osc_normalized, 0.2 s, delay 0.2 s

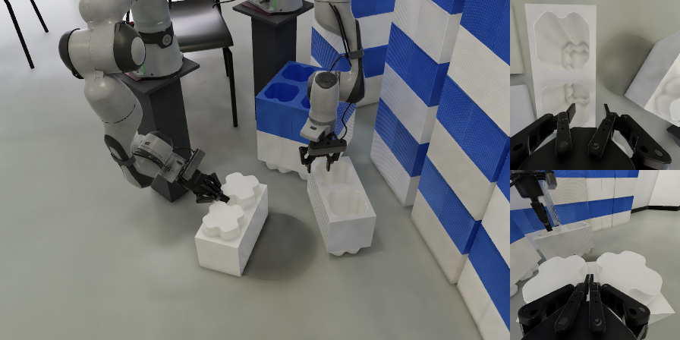R 309 -354 195, 79 37 -49, 38 -92 -8, 4. L 475 -62 232, 1 -4 -100, -62 -79 3, 63. Camera 1208 -1091 1353, -53 52 -67, 72 69 -4

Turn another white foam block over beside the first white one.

[-0.009, -0.003, 0.056, 0.000, 0.000, 0.000, 0.90, 0.001, -0.004, -0.037, 0.000, -0.005, 0.002, -0.46]
